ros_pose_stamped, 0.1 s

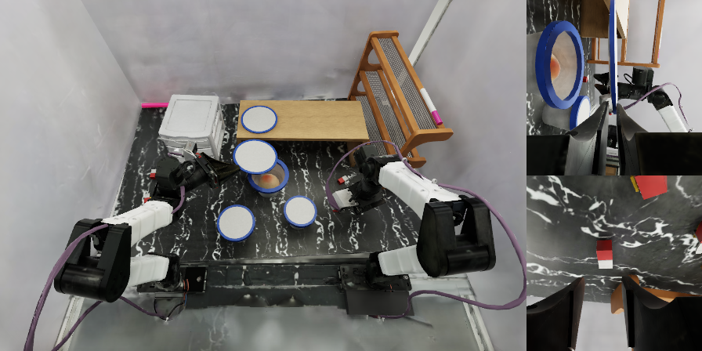R 238 -320 65, 3 -6 -100, 93 38 1, 38. L 291 111 195, 62 -78 -14, 8 -11 99, 4. Camera -122 11 846, 51 2 -86, 0 -100 -2
right_pose: {position: {x: 0.2385, y: -0.3204, z: 0.0648}, orientation: {x: 0.557, y: 0.830, z: -0.014, w: 0.030}}
right_gripper: {position: 0.0377}
left_pose: {position: {x: 0.2914, y: 0.1112, z: 0.1947}, orientation: {x: 0.712, y: 0.248, z: 0.217, w: 0.620}}
left_gripper: {position: 0.0039}

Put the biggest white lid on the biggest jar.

right_gripper: {position: 0.0382}
left_pose: {position: {x: 0.2736, y: 0.0932, z: 0.1589}, orientation: {x: 0.720, y: 0.220, z: 0.197, w: 0.628}}
left_gripper: {position: 0.0000}
